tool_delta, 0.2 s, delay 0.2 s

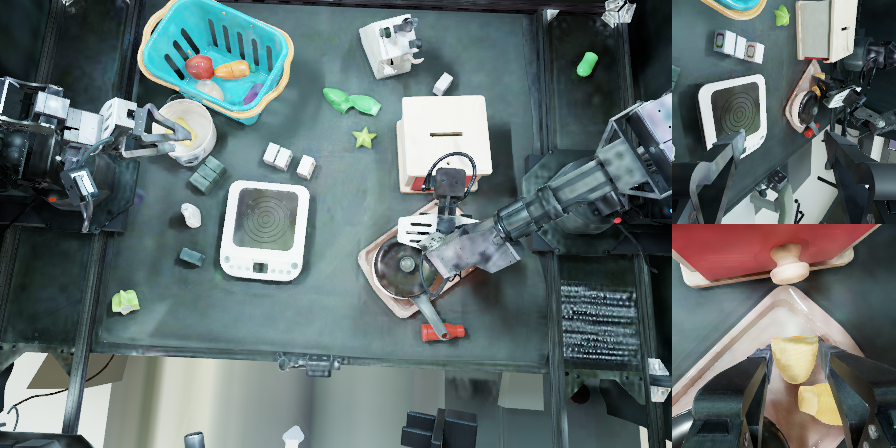R 201 904 207, 21 86 46, 98 -17 -13, 33. L -242 707 286, 79 61 -5, 61 -79 -5, 62. Camera 942, 0 98 22, 100 0 0

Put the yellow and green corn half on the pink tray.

R494500507500501499496 L500500500500500500500
